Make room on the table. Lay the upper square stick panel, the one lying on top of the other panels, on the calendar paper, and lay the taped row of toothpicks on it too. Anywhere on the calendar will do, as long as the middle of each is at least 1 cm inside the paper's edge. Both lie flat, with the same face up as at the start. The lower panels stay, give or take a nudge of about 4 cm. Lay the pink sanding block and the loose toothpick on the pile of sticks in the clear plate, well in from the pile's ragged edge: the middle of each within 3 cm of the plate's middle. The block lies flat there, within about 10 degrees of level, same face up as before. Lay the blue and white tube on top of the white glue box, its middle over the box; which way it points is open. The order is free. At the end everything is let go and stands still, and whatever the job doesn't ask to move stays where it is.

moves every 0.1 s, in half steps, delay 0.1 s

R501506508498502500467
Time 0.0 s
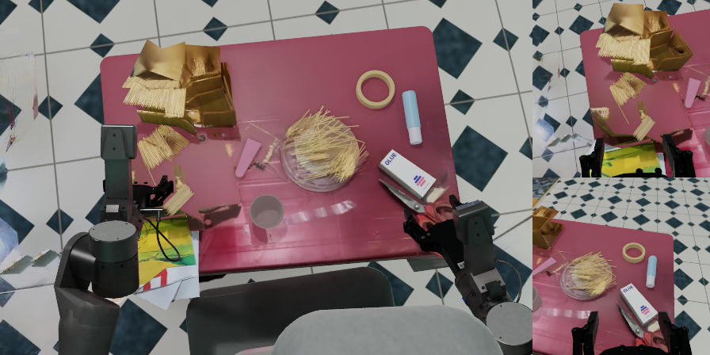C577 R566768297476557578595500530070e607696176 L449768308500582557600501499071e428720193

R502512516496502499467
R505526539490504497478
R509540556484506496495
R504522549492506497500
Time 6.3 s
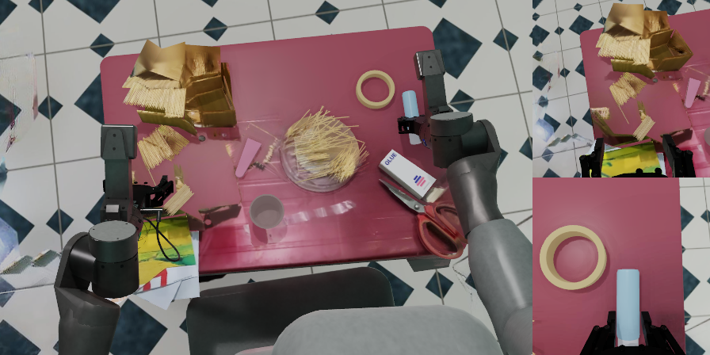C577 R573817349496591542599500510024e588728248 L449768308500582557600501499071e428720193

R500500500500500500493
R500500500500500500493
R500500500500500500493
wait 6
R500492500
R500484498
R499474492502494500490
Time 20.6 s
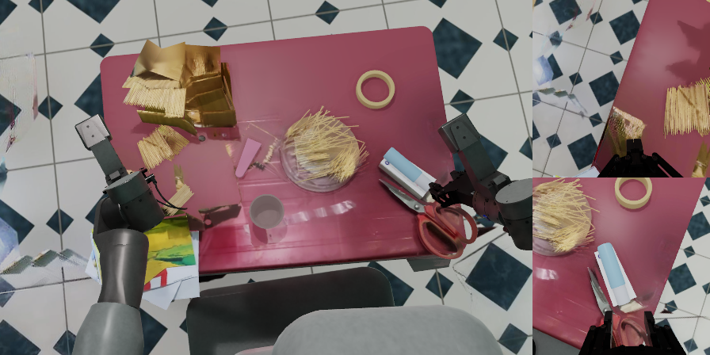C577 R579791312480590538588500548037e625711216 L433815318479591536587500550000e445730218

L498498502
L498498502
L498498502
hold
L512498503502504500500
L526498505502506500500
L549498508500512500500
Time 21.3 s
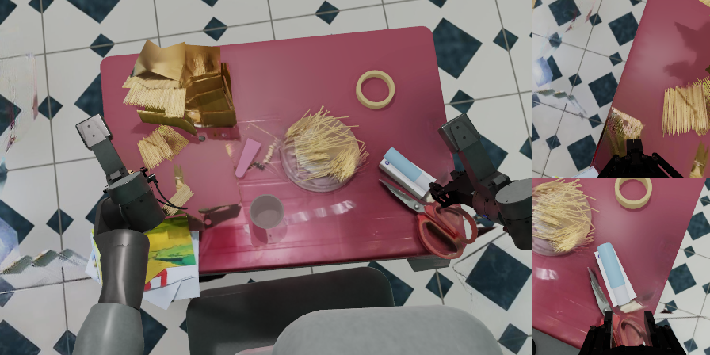C577 R579791312480590538588500548037e625711216 L434814318479590537587500549000e445730218

L567498513500516500500
L565498514500514498500
L565496514500514498500
L569496515500516500500
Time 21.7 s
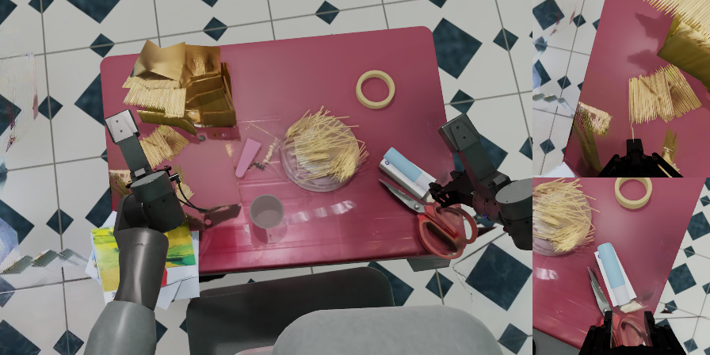C577 R579791312480590538588500548037e625711216 L446814320483590539591500541000e447730219

L577498514500518500500
L551498511500512500500
L551498511500512500500
L561498512500516500500
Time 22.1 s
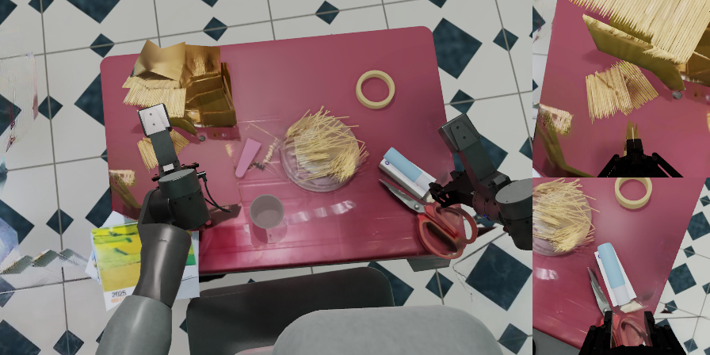C577 R579791312480590538588500548037e625711216 L459813323487590541595500531000e451730222

L579498514500518500500
L551498511500512500500
L553498509500512500500
L561498512500514502500
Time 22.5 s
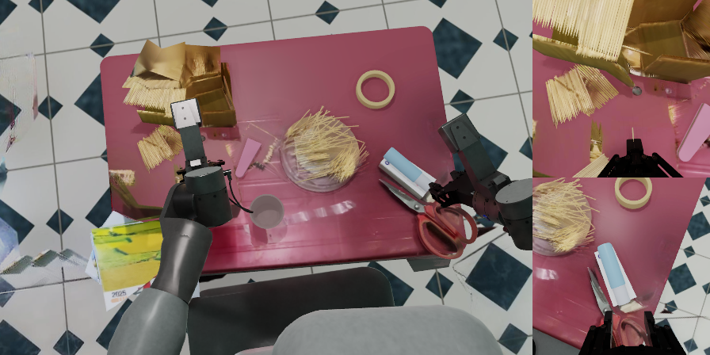C577 R579791312480590538588500548037e625711216 L471813325491590542598500521000e453730225

L579498514500518500500e508496531
L551498511500512500500e497494526
L545498512500512502500
L557498513500516502500
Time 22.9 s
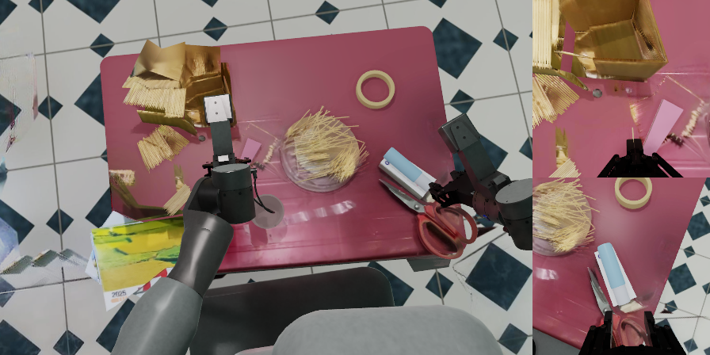C577 R579791312480590538588500548037e625711216 L482813326495590542599500513000e455730229

L575496514500518500500
L549498510500512500500
L551498511500512500500
L561498512500514500500
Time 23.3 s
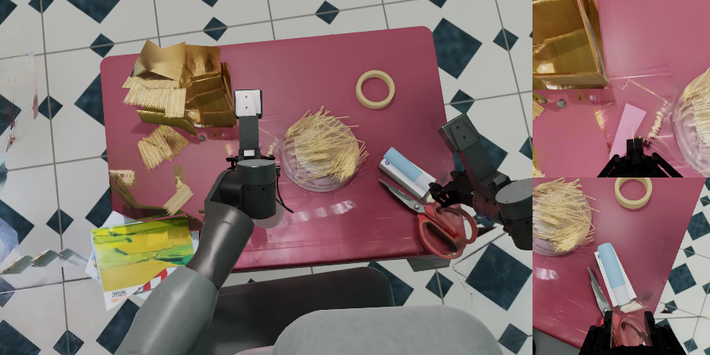C577 R579791312480590538588500548037e625711216 L494813329499591543600500503000e459729234

L577496514500518500500e515486542
L549498510500512502500e503488537
L543496513502514502500
L555498513502514500500
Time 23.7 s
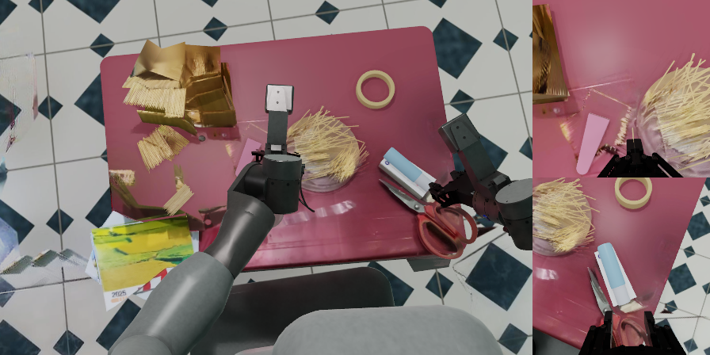C577 R579791312480590538588500548037e625711216 L507812331504591542600499492000e463727241

L561498514500514500500
L549498510500512502500
L533504508500510502500
L528508506500508500500e509486527
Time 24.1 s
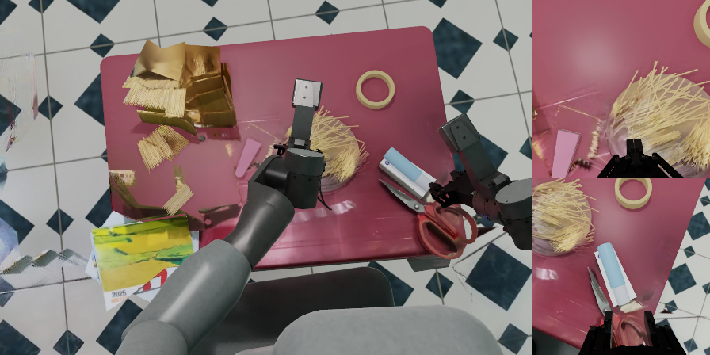C577 R579791312480590538588500548037e625711216 L517812333507591542599499484000e467725245

L519508506e505486527
L515504508502504502500
L513504506502504502500
L512504503
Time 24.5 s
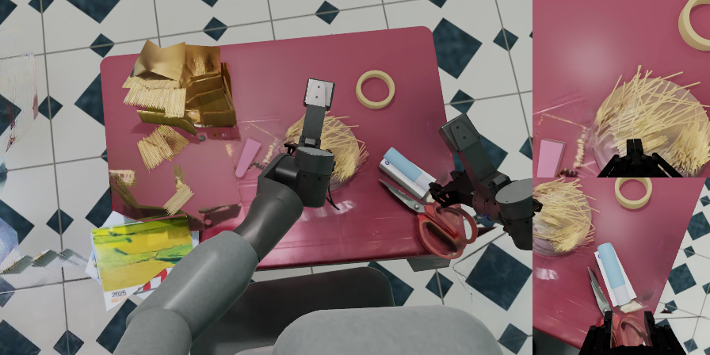C577 R579791312480590538588500548037e625711216 L521814333509590542598499481000e468723249

L508504503500504502500
L506506503e498490516
L502508502e498490518
L497508506
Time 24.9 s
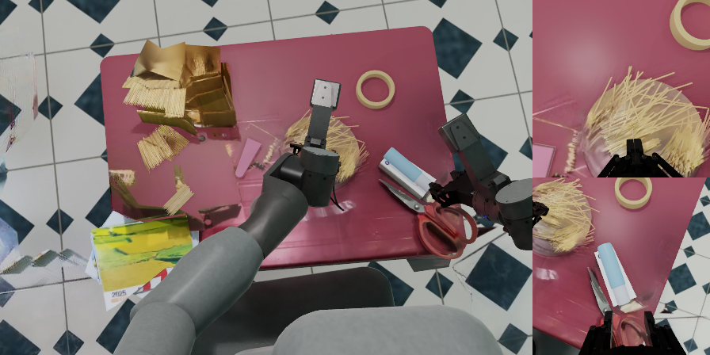C577 R579791312480590538588500548037e625711216 L523815333510591541598499479000e470721251

L498508504
hold
hold
hold
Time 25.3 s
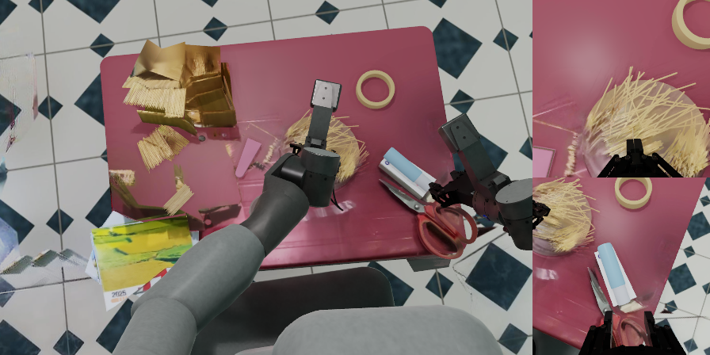C577 R579791312480590538588500548037e625711216 L523816334509591541598500479000e470720252

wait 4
L500498500500500500514
L500496500500500500510
L500498500500500500506
hold
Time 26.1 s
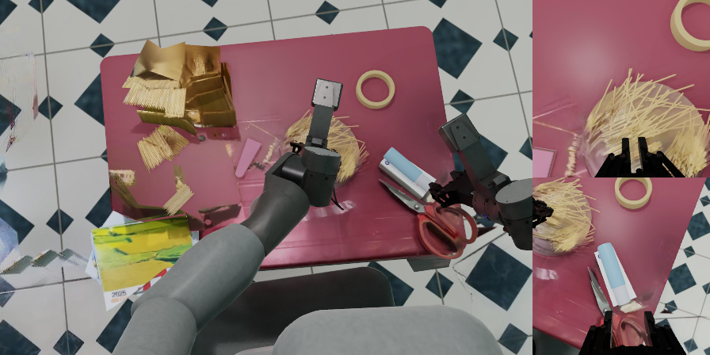C577 R579791312480590538588500548037e625711216 L523816334509590542598500479011e470720252

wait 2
L496494499
L496486499
L482478496500504498500
L467476494500508498500
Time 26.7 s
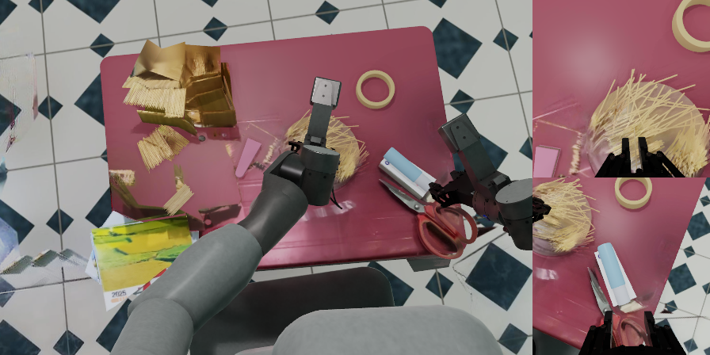C577 R579791312480590538588500548037e625711216 L522814334509591542598500478011e468721252

L442484493502510500500
L435490492502512500500
L441496490500510500500e430496495
L441500490500510500532e432490497
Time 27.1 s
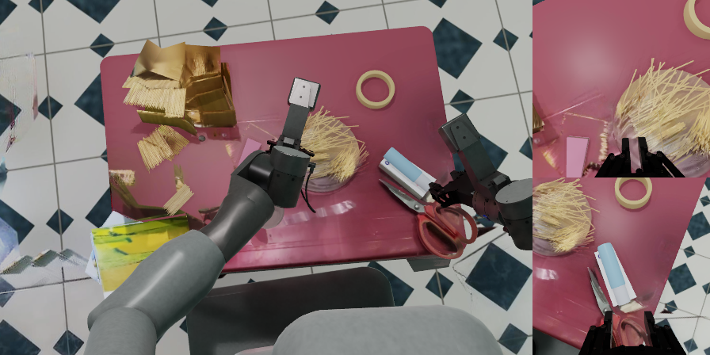C577 R579791312480590538588500548037e625711216 L510811332513591540596499471011e453722249

L440500494502512500532
L440502494502510502521
L458500497502508502505
L468500496502506500500
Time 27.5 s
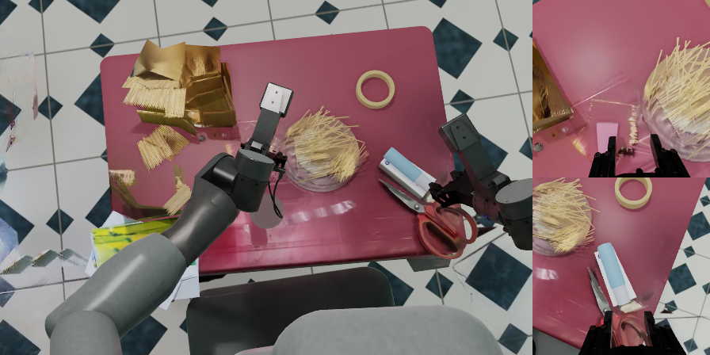C577 R579791312480590538588500548037e625711216 L499811331516590540593500464042e442720248

L472502496500506500500
L474504497
L480502499502504500500
L486502498
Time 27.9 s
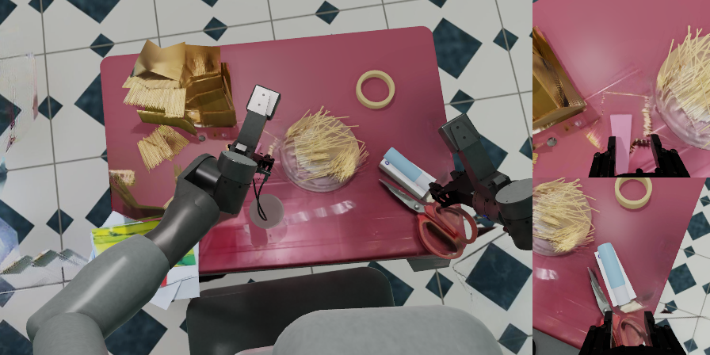C577 R579791312480590538588500548037e625711216 L495812330517590540592500462042e437719247

L486502498500504500500
L492500499
L490502501
L492504499
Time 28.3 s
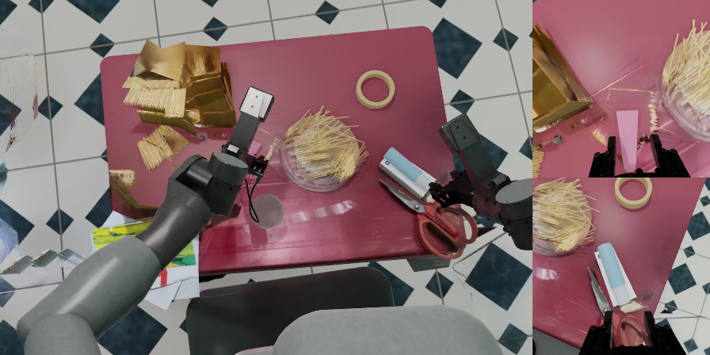C577 R579791312480590538588500548037e625711216 L492812330518590540592499460042e435718247

L490504499500502500500
L492504499
L496502501
hold
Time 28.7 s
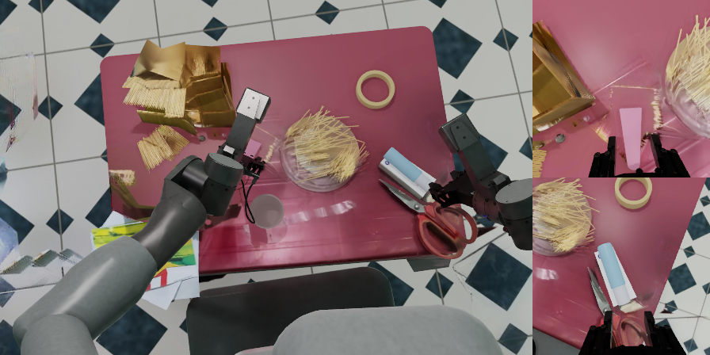C577 R579791312480590538588500548037e625711216 L491813329518590539591499459042e434718247

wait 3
L501502504
L503506506502502502500
L503508506
L503508504
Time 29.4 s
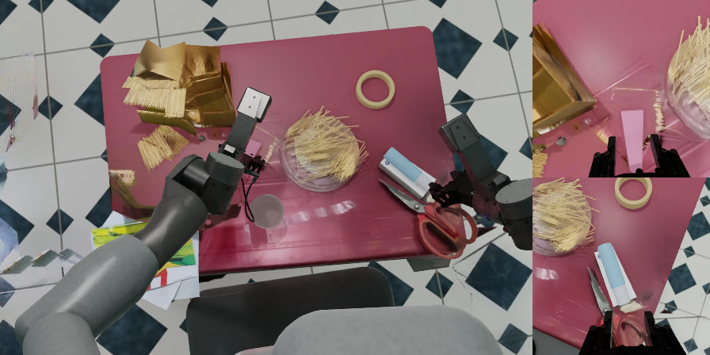C577 R579791312480590538588500548037e625711216 L491814330518590540591500459042e435718247

L501508504
L500508502
L500510500
L500510500
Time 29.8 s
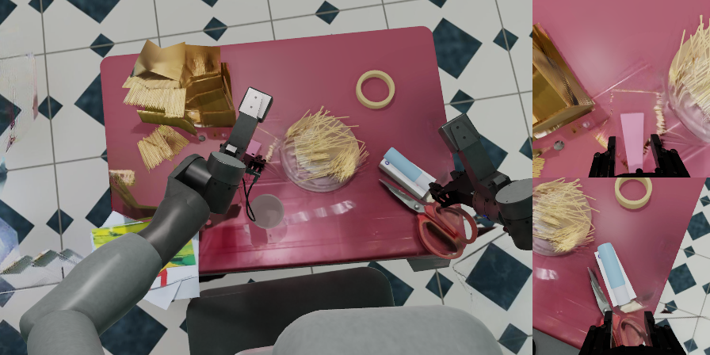C577 R579791312480590538588500548037e625711216 L491816331518590540591501458042e436718248

L502510500
L502510500
L500506500
hold
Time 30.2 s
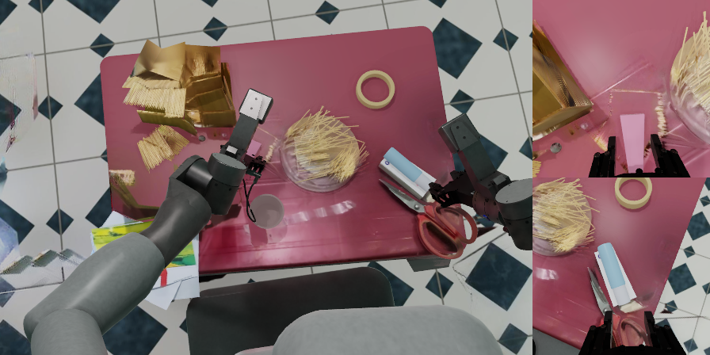C577 R579791312480590538588500548037e625711216 L491818331518590540591501458042e437718248

hold
hold
L500500500500500500472
L500500500500500500472
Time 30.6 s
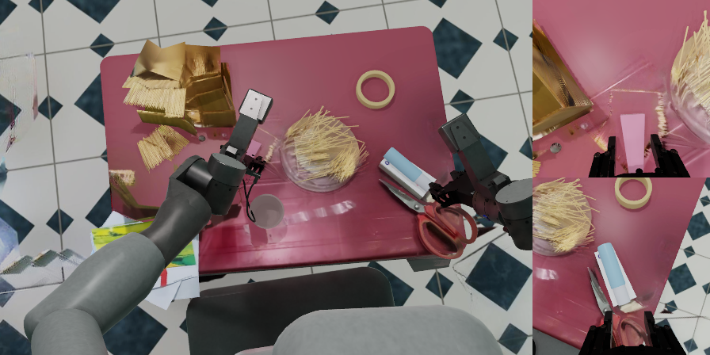C577 R579791312480590538588500548037e625711216 L491818331518590540591501458037e437718248

L500500500500500500482
L500500500500500500491
L500500500500500500491
L500500500500500500492
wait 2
L502492500
L502484500
